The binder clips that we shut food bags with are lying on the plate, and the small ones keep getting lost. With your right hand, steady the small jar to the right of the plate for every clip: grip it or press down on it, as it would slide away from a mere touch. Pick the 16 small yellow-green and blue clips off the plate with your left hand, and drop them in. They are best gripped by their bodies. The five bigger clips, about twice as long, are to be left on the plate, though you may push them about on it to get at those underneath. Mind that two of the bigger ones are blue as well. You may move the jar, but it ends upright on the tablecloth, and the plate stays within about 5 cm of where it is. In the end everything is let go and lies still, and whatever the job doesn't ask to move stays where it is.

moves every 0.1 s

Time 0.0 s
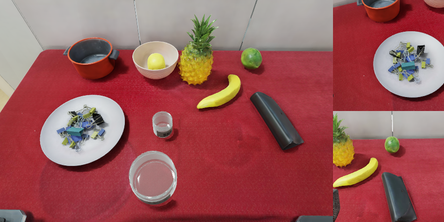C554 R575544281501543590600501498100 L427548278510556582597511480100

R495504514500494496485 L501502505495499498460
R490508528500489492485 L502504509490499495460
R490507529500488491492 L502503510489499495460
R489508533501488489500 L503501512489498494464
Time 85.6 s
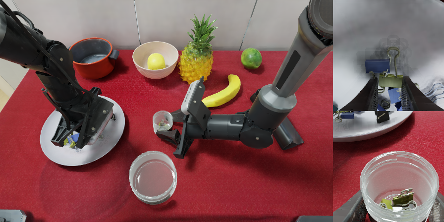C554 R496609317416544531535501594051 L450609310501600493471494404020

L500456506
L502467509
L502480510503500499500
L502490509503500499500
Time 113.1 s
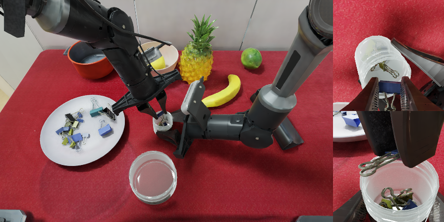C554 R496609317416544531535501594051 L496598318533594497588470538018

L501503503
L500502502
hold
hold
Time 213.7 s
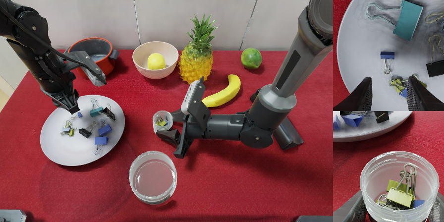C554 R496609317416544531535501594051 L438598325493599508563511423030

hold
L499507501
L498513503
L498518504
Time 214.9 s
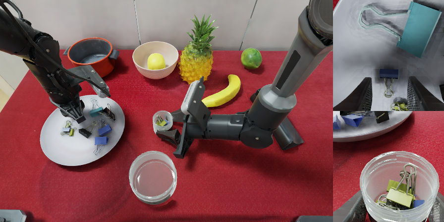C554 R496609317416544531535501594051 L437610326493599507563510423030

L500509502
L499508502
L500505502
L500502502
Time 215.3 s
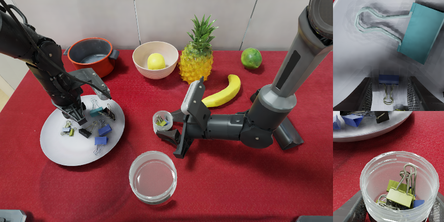C554 R496609317416544531535501594051 L437612326493599507564510423030

L500501502
L500501502
L500501502
L500501502
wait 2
L500501501501499500495
L500501501501499500495
L500501501501500500490
L500501501500501500490
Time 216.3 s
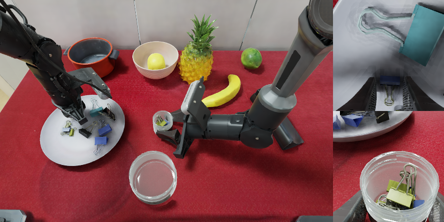C554 R496609317416544531535501594051 L437612326493599508565511424020

L500501500500501500490
L499500500500501500491
L500500499500501500492
L500500499500501500495
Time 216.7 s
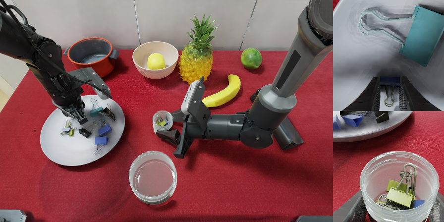C554 R496609317416544531535501594051 L437612326493599508565511424016

L499500499500501500495
L500486498500501500505
L501472497
L517459494499503498500
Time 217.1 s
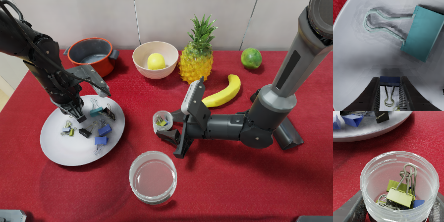C554 R496609317416544531535501594051 L437608326493599509564512424016

L532452492497505496500
L544460492497508493500
L548469491497510491500
L547477491497511491500
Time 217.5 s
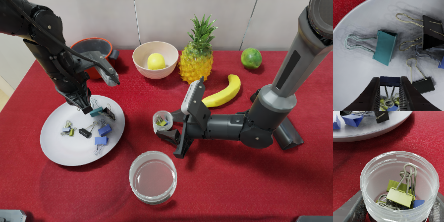C554 R496609317416544531535501594051 L447599325499600507560507420016

L547481491497511491500
L548483491498511490500
L549485491498511490500
L549489491498511490500
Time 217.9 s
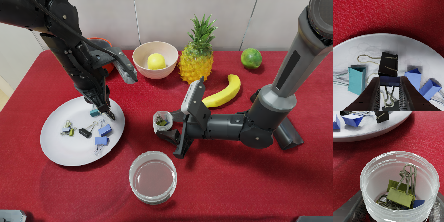C554 R496609317416544531535501594051 L463595323510599505550499413016

L550492490498511490500
L549494490498511490500
L550495490499511490500
L550496491499511490500
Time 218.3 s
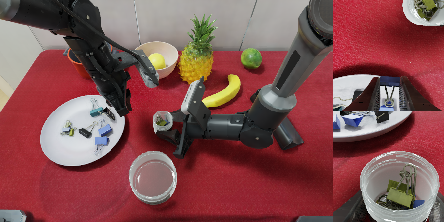C554 R496609317416544531535501594051 L477595320519598501539493408016

L548497493500510490500
L536496495500507492500
L531497496501506493500
L528497497501505493500
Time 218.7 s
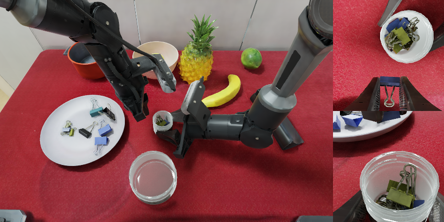C554 R496609317416544531535501594051 L486597318525597499533490406016

L527498497501505494500
L524497497501505494500
L521496497501504495500
L519495498501504495500
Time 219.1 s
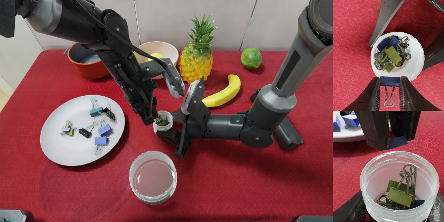C554 R496609317416544531535501594051 L492599317529596498528490405016

L518495498500503496500
L517494498500503496500
L517494498500503496500
L516494498501503496500
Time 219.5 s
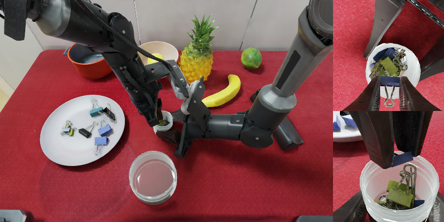C554 R496609317416544531535501594051 L495600317530595497527489404016

L514493499501503496500
L511493499501502497500
L510493498501502497500
L510493498
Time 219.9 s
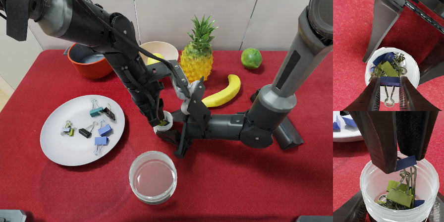C554 R496609317416544531535501594051 L496600317531595498526489404016

L509494498
L509494498
L508494498
L505495500
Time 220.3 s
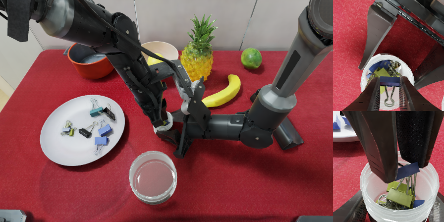C554 R496609317416544531535501594051 L498599316533594498524489404016

L501496501
L500497500
L499499500
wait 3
L499499500500500500524
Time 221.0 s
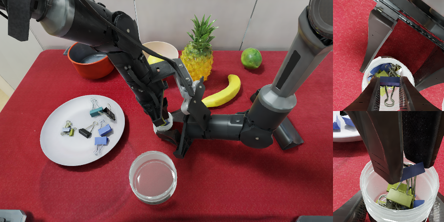C554 R496609317416544531535501594051 L499599317534594498524490403021

L499499500500500500524
L500499500500500500514
hold
hold
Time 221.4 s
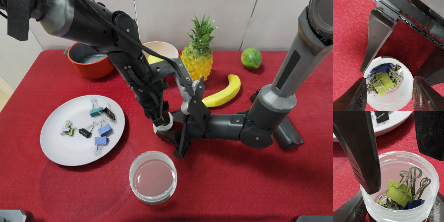C554 R496609317416544531535501594051 L499599317534594498524490403039

hold
L485496499500501502500
L470492499500503505500
L461492497500504506500
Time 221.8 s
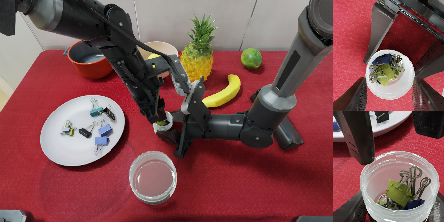C554 R496609317416544531535501594051 L495596317533594498523490403039

L455497496500505509500
L452500495500506510500
L454501495500506510500
L453502495500507510500
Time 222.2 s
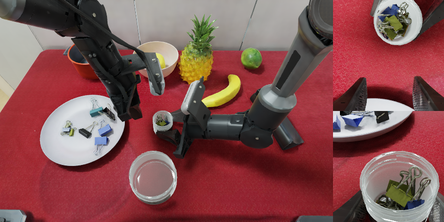C554 R496609317416544531535501594051 L481593317525597498518493402039

L452503495500507510500
L454503495500507510500
L453505494499507511500
L452505494499507511500
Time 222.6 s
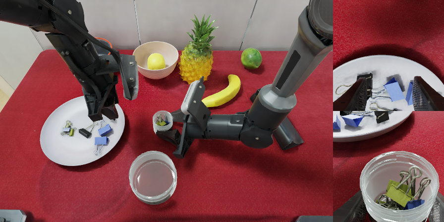C554 R496609317416544531535501594051 L467593316515599498512496401039

L454506494499507510500
L453507494498507510500
L454508494498507510500
L456508494498506510500
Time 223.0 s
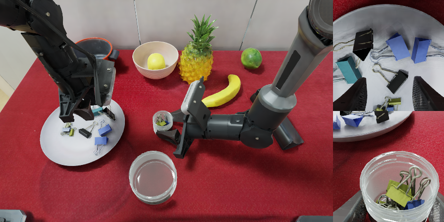C554 R496609317416544531535501594051 L453594316506600497506496400039

L468507494498505507500
L473508494498504506500
L476508494498504506500
L477509494498504506500
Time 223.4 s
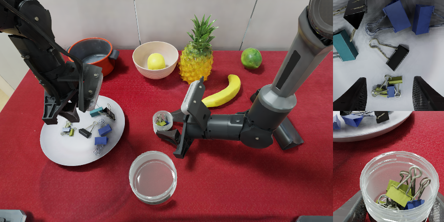C554 R496609317416544531535501594051 L445595316500600496502496400039

L480508495499504505500
L483507495499503504500
L485507496499502503500
L487506497500502503500
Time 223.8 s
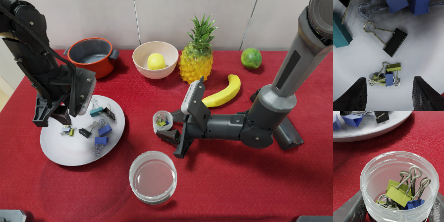C554 R496609317416544531535501594051 L441596315496600495500495400039

L487506498500502503500
L487506498500503503500
L489506498499502503500
L492505497
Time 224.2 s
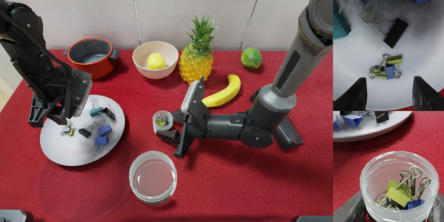C554 R496609317416544531535501594051 L438597315494600495499495400039

L494505497
L496505497
L496505496
L496505496
L496505496
L497504497
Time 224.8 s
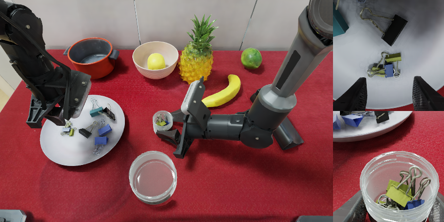C554 R496609317416544531535501594051 L437597315493600495498495400039

L498504498
L499503499
hold
hold
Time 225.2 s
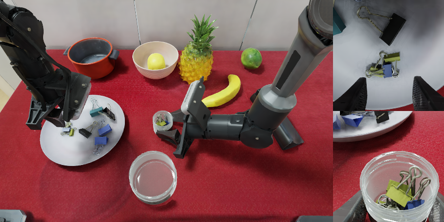C554 R496609317416544531535501594051 L437598314493600494498494400039

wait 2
L505505498502494498495
L511510496503488496495
L511515496504485495500
L511518499504483494500
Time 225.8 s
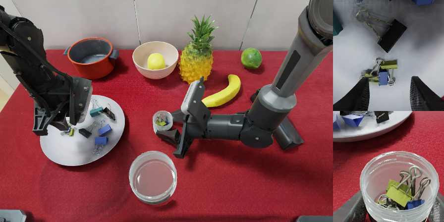C554 R496609317416544531535501594051 L438601313496600496509497400035

L508521500503488495500
L506522500502493497500
L504522500501497498500
L504521501
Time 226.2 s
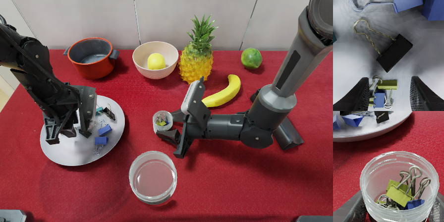C554 R496609317416544531535501594051 L439609312499600498515498401035

L504514501
L504507500
L503502498
L503500494
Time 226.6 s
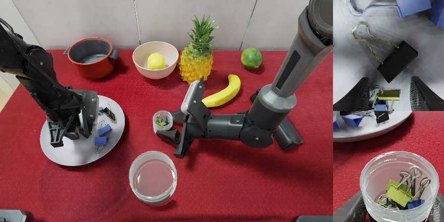C554 R496609317416544531535501594051 L439612313499600498516499401035

L503500492
L502499495
L500498499
L498497502
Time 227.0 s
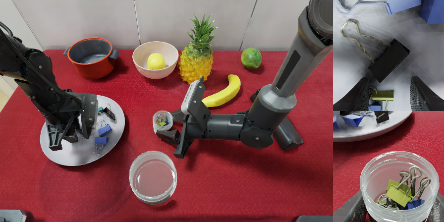C554 R496609317416544531535501594051 L439612311499600498515498401035

L497497504
L498498503
L497498503
L497498503
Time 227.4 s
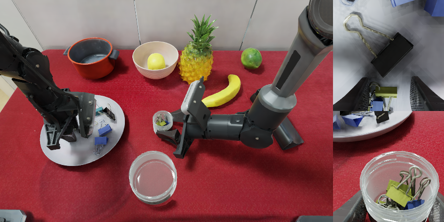C554 R496609317416544531535501594051 L437612311499600498516498401035

L496498503
L496498503
L497498502
L499498502
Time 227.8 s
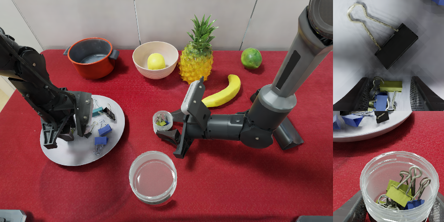C554 R496609317416544531535501594051 L436612312499600498516498401035

L501498501
L502498501
L502498501
L502498501
L502498501
L501498501
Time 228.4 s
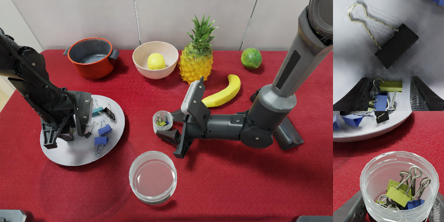C554 R496609317416544531535501594051 L436612312500600498516498401035

L501498501
hold
hold
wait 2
L495500499
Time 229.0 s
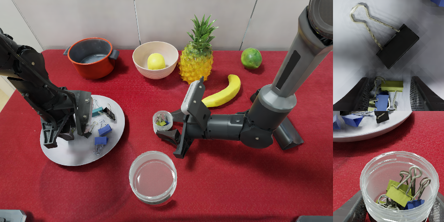C554 R496609317416544531535501594051 L436612312500600499516499401035

L491499499
L488499498
L486499496
L487500495
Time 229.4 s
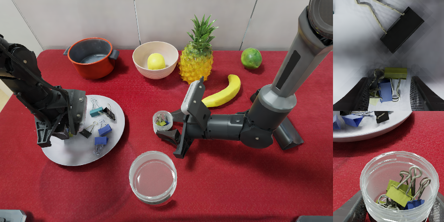C554 R496609317416544531535501594051 L433611312500600499516499401035

L488500495
L492500496
L495501497
L502502497
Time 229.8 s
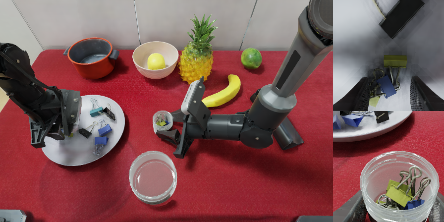C554 R496609317416544531535501594051 L430611312500600499516499401035

L507502498
L509502498
L508503498
L508503500
